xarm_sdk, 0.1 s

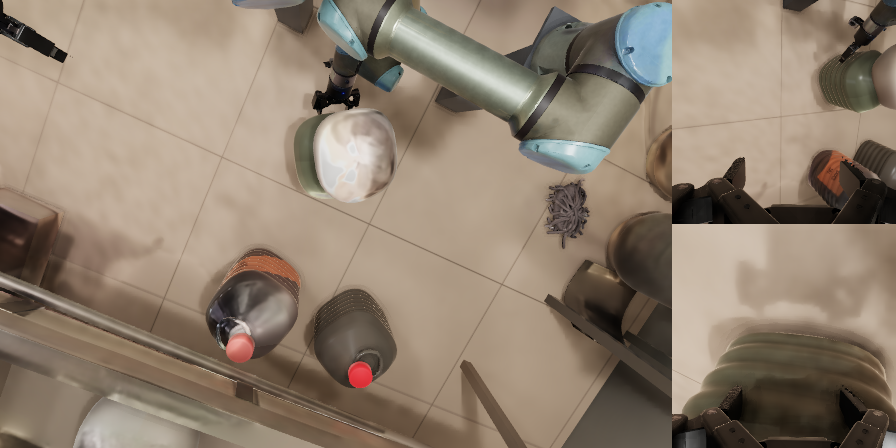R -248 56 115, -58 -13 -81, 48 -85 -21, 88. L -402 621 637, -18 -41 -89, 1 -91 42, 87. Camera -314 85 1531, -18 -14 -97, 43 -90 5
right.set_servo_cartesian([-247.7, 55.9, 115.0, -165.2, 33.5, 37.8])
right.set_gripper_position(850)
left.set_servo_cartesian([-401.7, 621.1, 637.1, 155.1, 9.5, -4.0])
left.set_gripper_position(844)

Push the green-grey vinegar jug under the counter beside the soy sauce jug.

right.set_servo_cartesian([-252.6, 52.9, 115.2, -165.0, 33.9, 37.9])
left.set_servo_cartesian([-401.8, 621.0, 637.1, 155.1, 9.5, -4.0])
left.set_gripper_position(845)
